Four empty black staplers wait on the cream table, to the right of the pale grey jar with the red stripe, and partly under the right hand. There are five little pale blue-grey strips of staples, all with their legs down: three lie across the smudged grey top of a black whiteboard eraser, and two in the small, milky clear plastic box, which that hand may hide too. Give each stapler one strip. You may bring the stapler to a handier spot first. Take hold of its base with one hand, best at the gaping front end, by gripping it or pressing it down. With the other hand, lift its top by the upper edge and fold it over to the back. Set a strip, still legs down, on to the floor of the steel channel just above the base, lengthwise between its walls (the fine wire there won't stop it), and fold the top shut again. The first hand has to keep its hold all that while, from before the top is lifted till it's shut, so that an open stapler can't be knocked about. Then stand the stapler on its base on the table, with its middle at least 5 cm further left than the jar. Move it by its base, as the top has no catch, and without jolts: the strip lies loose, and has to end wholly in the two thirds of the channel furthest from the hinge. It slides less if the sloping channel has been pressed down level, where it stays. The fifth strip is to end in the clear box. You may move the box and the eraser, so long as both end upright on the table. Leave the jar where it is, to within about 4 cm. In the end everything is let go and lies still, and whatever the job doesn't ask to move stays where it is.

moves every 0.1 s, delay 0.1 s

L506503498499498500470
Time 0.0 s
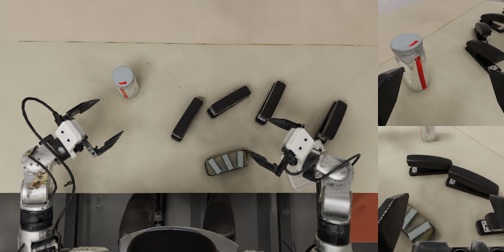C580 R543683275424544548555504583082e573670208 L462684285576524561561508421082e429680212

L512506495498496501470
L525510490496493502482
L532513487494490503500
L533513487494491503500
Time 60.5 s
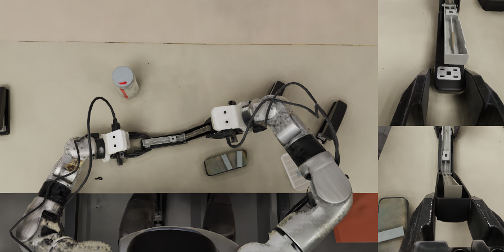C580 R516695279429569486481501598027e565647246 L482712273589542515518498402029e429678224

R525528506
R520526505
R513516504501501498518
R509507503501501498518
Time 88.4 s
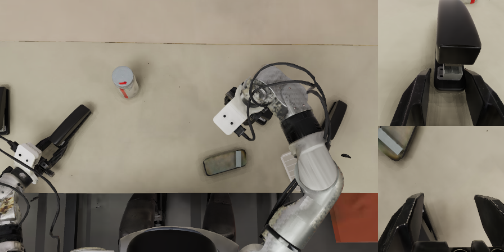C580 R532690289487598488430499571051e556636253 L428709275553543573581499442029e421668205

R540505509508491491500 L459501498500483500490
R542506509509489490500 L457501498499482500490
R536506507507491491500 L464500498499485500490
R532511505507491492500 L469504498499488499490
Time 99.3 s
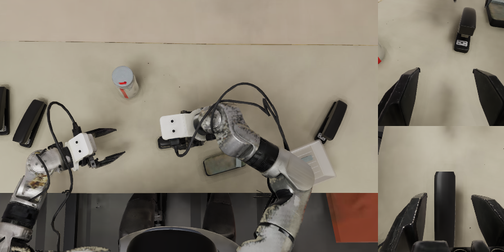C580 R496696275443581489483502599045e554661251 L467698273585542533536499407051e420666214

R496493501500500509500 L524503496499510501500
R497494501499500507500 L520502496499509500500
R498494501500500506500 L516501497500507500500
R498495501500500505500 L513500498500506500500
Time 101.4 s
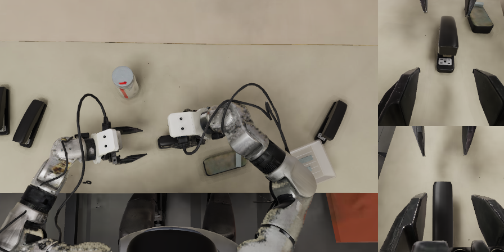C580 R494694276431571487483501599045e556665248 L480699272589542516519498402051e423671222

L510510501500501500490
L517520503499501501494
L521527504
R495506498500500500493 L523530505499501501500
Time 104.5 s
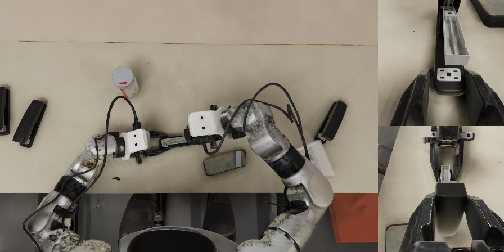C580 R505690276431572487483501598026e563661244 L494713273590542513515498401029e433681227

R531493507
R532499508
R536504509
R532504508
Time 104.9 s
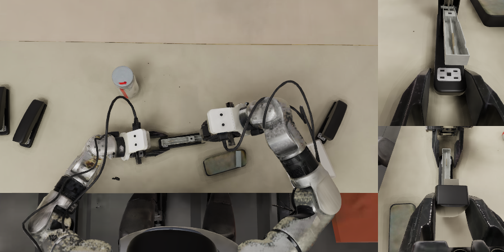C580 R515689277430570486481501598027e566660241 L493713273590542513515498401029e433681227

R532510508e507492494
R535517508e506494496
R530515507
R526519506
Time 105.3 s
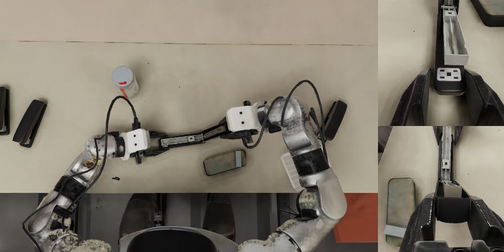C580 R524693279431571486481500598027e568659240 L493713273590542513515498401029e433681227

R526525505
R525529505
R521529503
R514518502500502499518
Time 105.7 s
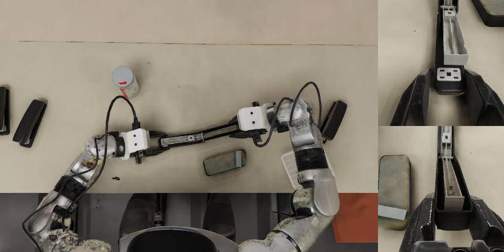C580 R531702281429570487482501598026e566662240 L493713274590542514516498401029e433681227

R509508501500501499518e500497502
R505500501501501500511e503494501
R503497501
R503496502
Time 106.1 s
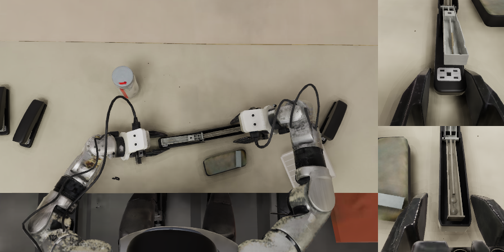C580 R533707280431571485481502598043e564663241 L493713274590542514516498401029e433681227

R503495502
R502496502
R501497502
R501498501
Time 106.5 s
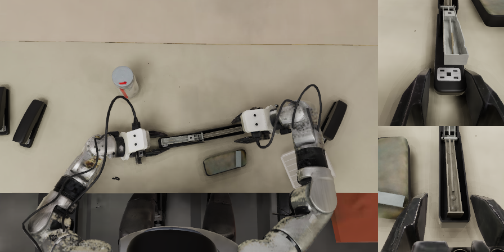C580 R534706280431571487482501598044e565663241 L493713274590542514516498401029e433681227

hold
hold
R500491501
R500482501
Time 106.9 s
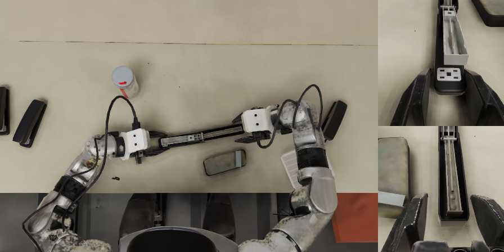C580 R534705280431571487483501598044e565662241 L493713274590542514516498401029e433681227

R500470500500497499480
R498463498499493499480e506475504
R498474498499494499489e503479504
R499486494498490498500
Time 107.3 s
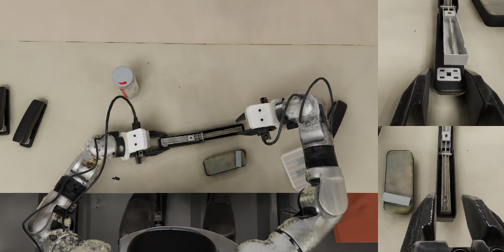C580 R534694282432572486479499598025e567656242 L493713274590542514516499401029e433681227

R500493491498484497500
R502493491501480496500
R505499488500478495500
R508507484499479494500
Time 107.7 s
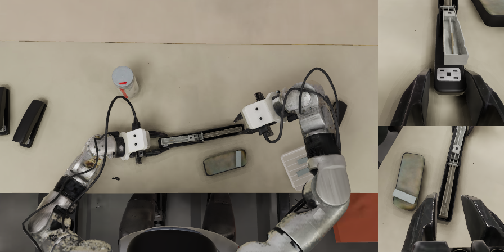C580 R533689280439575474458498591024e564648246 L493713274590542514516499401029e433681227

R510507485500480494500
R510509484500480494500
R508506486502480494500
R507505492502487496500
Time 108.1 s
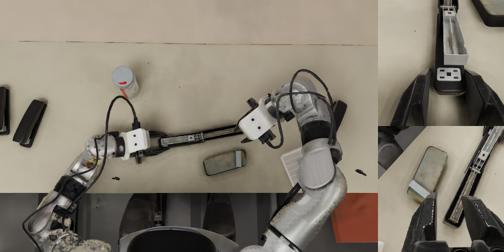C580 R534690275452579461436499576024e559640251 L493713274590542514516499401029e433681227

R506504496500494497500e491496505
R503502499e493498504
R504501502
R504502502
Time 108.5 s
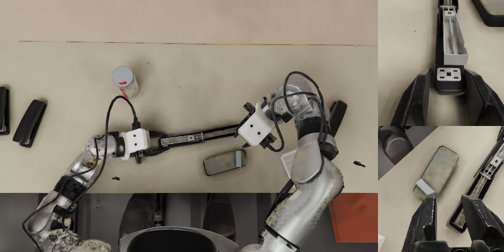C580 R534690272457579457429500570024e556638253 L493713274590542514516499401029e433681227

R504501502
R502500502
hold
hold
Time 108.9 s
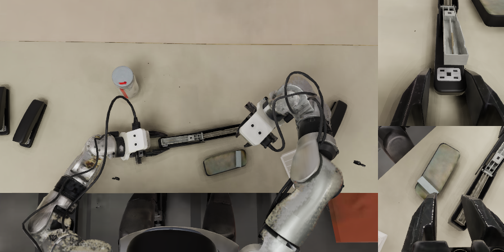C580 R535691273458580457429501571024e555638253 L493713274590542514516499401029e433681227

hold
hold
R501500499500496500500
R501500497500492499500
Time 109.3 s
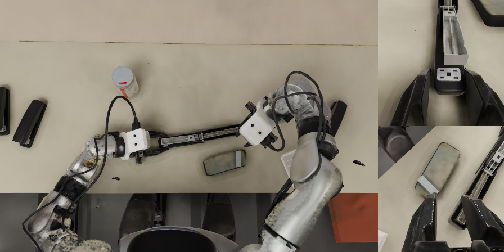C580 R535691273458580457429501570024e555638254 L493713274590542514516499401029e433681227

R501501495502490498500
R502501496501493499500
R502501497500497499500
R501501498
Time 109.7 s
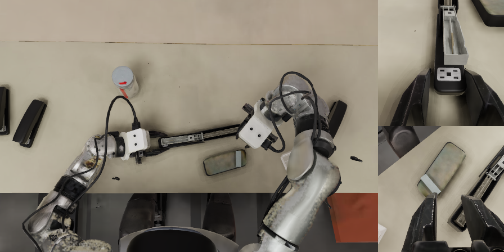C580 R535691272463582456423500564024e554637254 L493713274590542514516499401029e433681227

hold
R501501498
hold
hold
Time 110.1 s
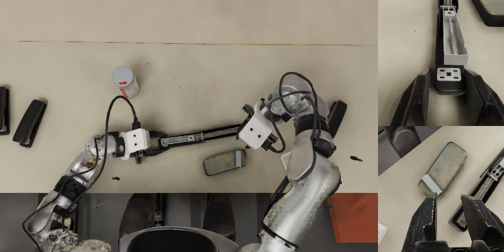C580 R536691272464582455423501564024e554637254 L493713274590542514516499401029e433681227

hold
R501500498500494500500
R501500496501489499500 L500499500
R502500494501485499500 L500499500501500501490
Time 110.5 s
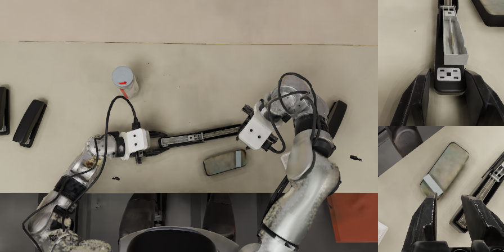C580 R536691271466582454421501561024e553637255 L493713274590542514516499401029e433681227

R503501492502485498500
R502501494501490499500
R501501497500495500500
hold
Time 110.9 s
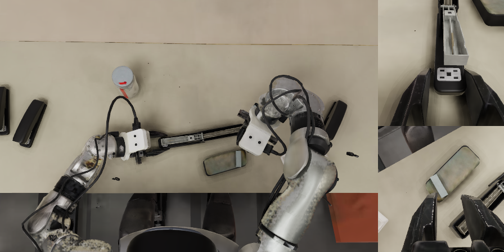C580 R536691269474584451413501549024e552636255 L493713274589542514516499401029e433681227

hold
hold
hold
R501500498500496500500
